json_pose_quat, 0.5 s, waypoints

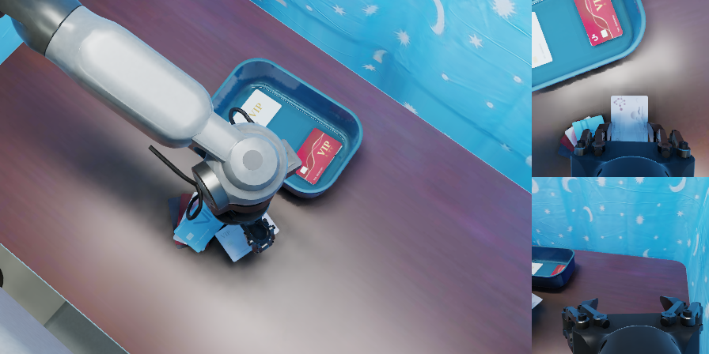R 295 -335 228, 78 22 -59, 27 -96 0, 89. L 344 -25 56, 0 0 -100, -26 -97 0, 53. Camera 166 -211 1092, 24 20 -95, 64 -77 0
{"right": {"position": [0.295, -0.335, 0.228], "rotation": [0.063, -0.882, -0.122, -0.450], "gripper": 0.089}, "left": {"position": [0.344, -0.025, 0.056], "rotation": [0.001, -0.991, 0.132, 0.000], "gripper": 0.053}}

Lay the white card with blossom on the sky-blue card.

{"left": {"position": [0.321, 0.024, 0.051], "rotation": [-0.001, -0.989, 0.146, -0.001], "gripper": 0.050}}
